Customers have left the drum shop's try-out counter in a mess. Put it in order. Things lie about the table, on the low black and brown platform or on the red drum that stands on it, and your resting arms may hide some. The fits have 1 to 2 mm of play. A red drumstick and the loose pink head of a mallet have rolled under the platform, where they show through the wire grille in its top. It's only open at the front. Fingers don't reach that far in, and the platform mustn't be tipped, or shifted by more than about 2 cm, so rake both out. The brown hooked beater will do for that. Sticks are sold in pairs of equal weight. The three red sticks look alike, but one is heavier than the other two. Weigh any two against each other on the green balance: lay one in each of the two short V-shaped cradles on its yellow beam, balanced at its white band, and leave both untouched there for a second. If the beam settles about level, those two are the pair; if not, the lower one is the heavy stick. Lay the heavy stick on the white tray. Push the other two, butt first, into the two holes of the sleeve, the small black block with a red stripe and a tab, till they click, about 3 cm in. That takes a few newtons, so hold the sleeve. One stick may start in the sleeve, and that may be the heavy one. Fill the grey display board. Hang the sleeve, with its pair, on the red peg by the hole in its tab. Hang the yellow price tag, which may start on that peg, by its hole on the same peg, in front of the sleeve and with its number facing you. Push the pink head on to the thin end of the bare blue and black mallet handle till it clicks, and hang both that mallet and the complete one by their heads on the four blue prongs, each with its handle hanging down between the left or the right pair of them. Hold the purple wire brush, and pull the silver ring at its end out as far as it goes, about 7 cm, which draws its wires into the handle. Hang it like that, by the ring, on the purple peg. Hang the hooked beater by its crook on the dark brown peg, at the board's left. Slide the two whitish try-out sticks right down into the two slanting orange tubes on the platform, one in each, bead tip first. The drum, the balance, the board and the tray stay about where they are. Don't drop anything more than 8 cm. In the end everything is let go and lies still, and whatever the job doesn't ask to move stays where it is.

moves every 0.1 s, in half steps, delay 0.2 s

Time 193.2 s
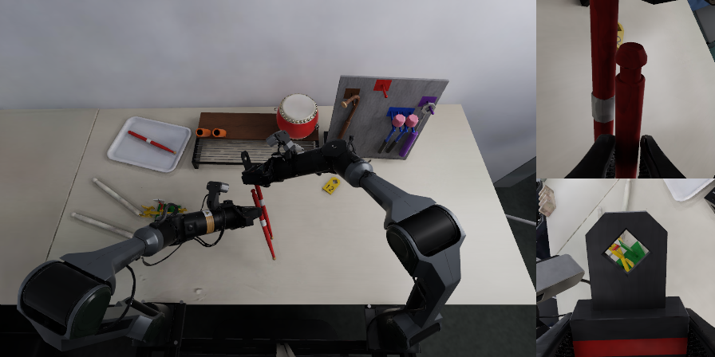C563 R483664336410543499530565570056 L492676317581547536559430458012

L507488502503502495490
L508488501503504495490
L508488501503504495490
L508488501503502495490
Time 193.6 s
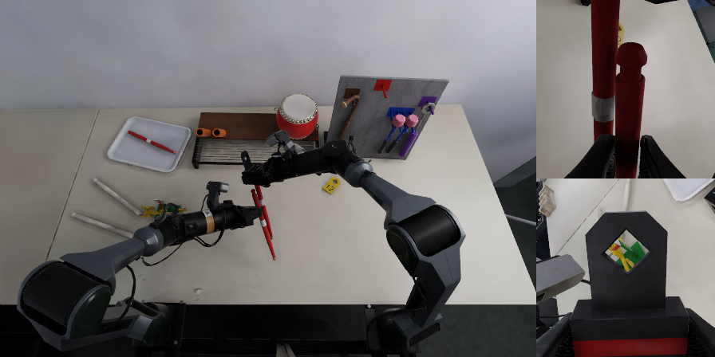C563 R483664336410543499530565570056 L492676317581546536558430458012

L508488501503502495490
L508488501503504495490
L508488501503502495490
L508488501503502495490
L508490501
L507490502
L508490501
L508490501
L508490501
L508490501
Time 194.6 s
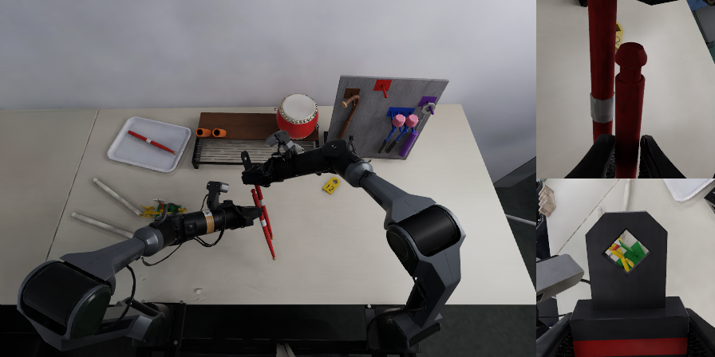C563 R483664336410543499530565570056 L492676317581546536558430458012

L508490501
L508482503500502494490
L505476509
L505474509
L504474507502500496490
L504480505
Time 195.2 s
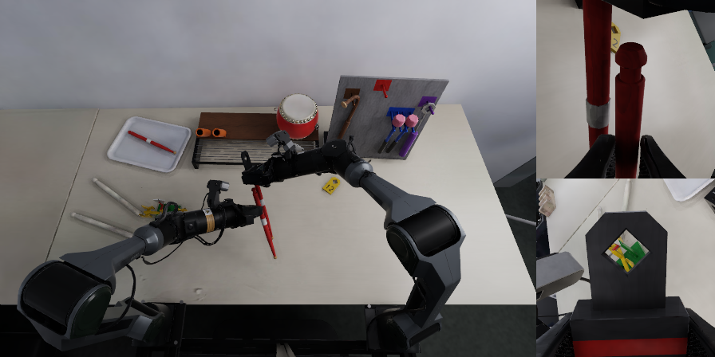C563 R483664336410543499530565570056 L492675318582546535557429459012

L503484503
L498494504
L495500504501498502490
L494500502
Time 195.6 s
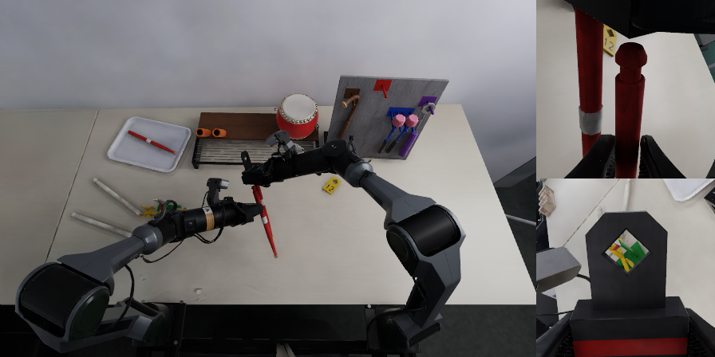C563 R483664336410543499530565570056 L492674318582545536557429459012

L496500501
L497498503
hold
hold
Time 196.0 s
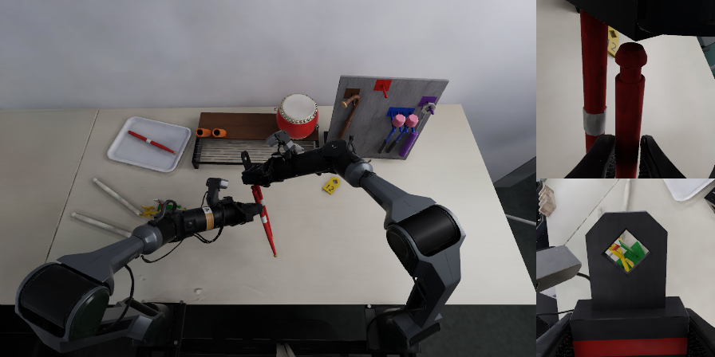C563 R483664336410543499530565570056 L492674319581545536558429459012

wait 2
L495492504
L494486508
L495482512
L496478517
L494474521
L494472524
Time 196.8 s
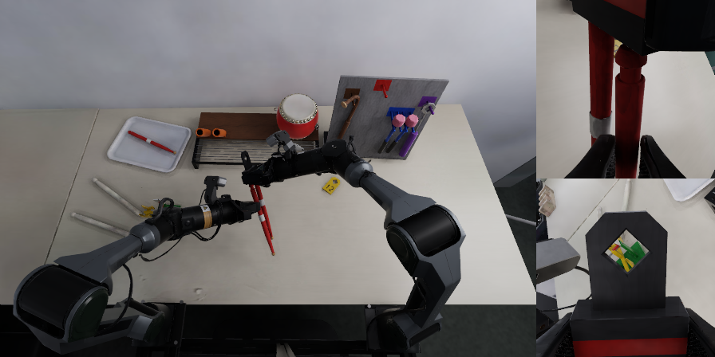C563 R483664336410543499530565570056 L490673321581546536558430459012

L492468528
L489466533
R498510488499494498490 L489468533503494497490
R497520479496490495490 L488470529505490496490
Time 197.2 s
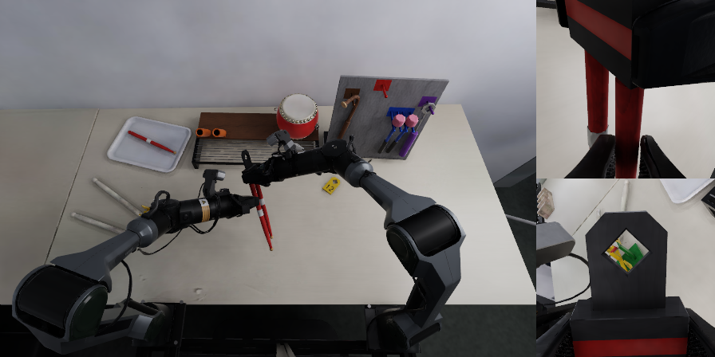C563 R483664336410543500531565569056 L489669324581546536558430458012

R498528470495488494490 L488468532506488495490
R497536463494484492490 L484464540508484494490
R500536469494486492490 L484466537508486494490
R499534472494488492490 L488472532506488495490
